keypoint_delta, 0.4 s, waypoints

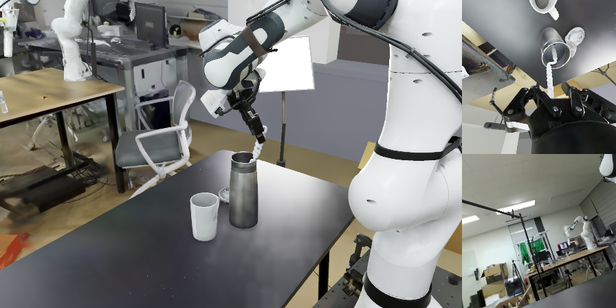R 79 451 1069, 38 92 10, -25 -1 97, 60. Camera 757, 0 43 90, 100 0 0

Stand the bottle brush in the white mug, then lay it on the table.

R507512499496502507497499498
